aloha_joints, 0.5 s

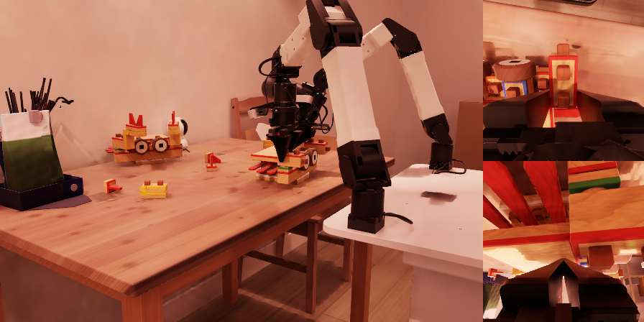R joints 23 111 74 -29 -39 -57, 351 -39 91, 2 71 -70, -100 4 2, 0. L joints -35 113 88 -64 0 -42, 307 86 87, 0 0 -100, -11 99 0, 31. Camera -296 1139 334, 56 -80 -21, -82 -58 0
[-0.611, 1.966, 1.533, -1.111, -0.005, -0.726, 0.35, 0.401, 1.944, 1.283, -0.511, -0.688, -0.992, 0.00]

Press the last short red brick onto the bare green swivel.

[-0.613, 1.970, 1.538, -1.116, -0.005, -0.728, 0.52, 0.398, 1.932, 1.272, -0.496, -0.688, -0.997, 0.00]
